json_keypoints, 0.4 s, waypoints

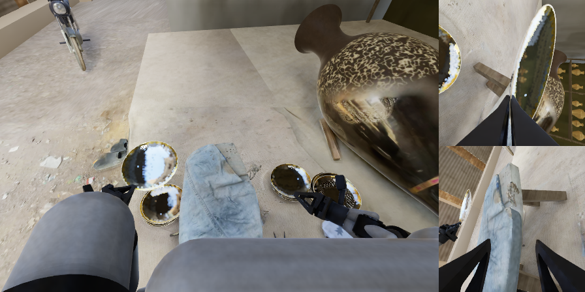R 387 -201 353, 67 68 -30, 27 -60 -75, 51. L 428 365 338, 87 -33 -36, 31 -20 93, 2. Base. Camera 62 61 929, 69 0 -72, 0 -100 0
{"right": {"points": [306.7, -282.6, 389.1, 377.3, -179.6, 379.6, 396.7, -222.6, 326.0]}, "left": {"points": [323.0, 404.6, 381.5, 430.9, 362.6, 348.3, 424.2, 366.9, 328.1]}, "base": [0.0, 0.0, 0.000]}

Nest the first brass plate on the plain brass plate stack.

{"right": {"points": [327.9, -209.0, 407.5, 391.0, -102.2, 389.4, 388.3, -136.1, 325.3]}, "left": {"points": [336.4, 284.5, 399.0, 418.1, 207.4, 355.8, 413.3, 214.9, 337.9]}}
